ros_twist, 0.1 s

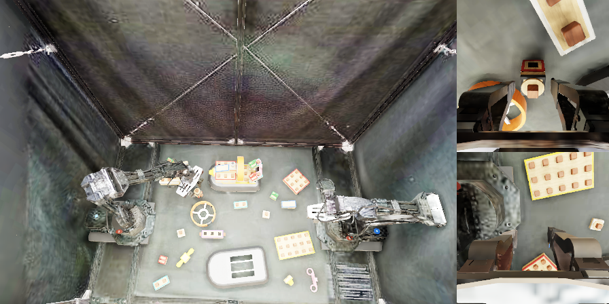R 2 -335 198, 0 0 -100, -1 100 0, 40. L 151 185 48, -9 -14 -99, 87 -50 -1, 45. Camera -219 19 1228, 44 2 -90, 3 -100 0

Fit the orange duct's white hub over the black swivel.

right_twist: {linear: {x: 0.000, y: 0.000, z: 0.000}, angular: {x: 0.00, y: 0.00, z: 0.00}}
right_gripper: {position: 0.041}
left_twist: {linear: {x: -0.029, y: 0.009, z: 0.156}, angular: {x: 0.03, y: 0.00, z: -0.10}}
left_gripper: {position: 0.045}
